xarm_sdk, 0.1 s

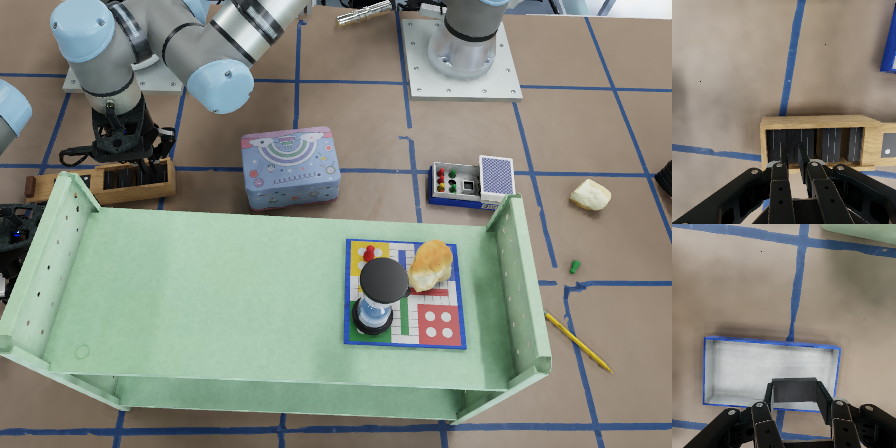R 563 -411 35, 0 1 -100, 99 14 0, 47. L 350 -263 56, 0 -1 -100, 17 -98 1, 15. Camera 889 38 807, -49 5 -87, 1 100 5
right.set_servo_cartesian([562.6, -411.2, 34.7, 180.0, -0.4, 98.0])
right.set_gripper_position(455)
left.set_servo_cartesian([350.5, -263.5, 56.2, 179.7, 0.2, 10.0])
left.set_gripper_position(150)

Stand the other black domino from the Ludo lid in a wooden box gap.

right.set_servo_cartesian([498.0, -384.9, 64.5, 180.3, -15.5, 98.4])
right.set_gripper_position(65)
left.set_servo_cartesian([319.5, -263.3, 111.5, 162.6, 0.2, 10.0])
left.set_gripper_position(249)
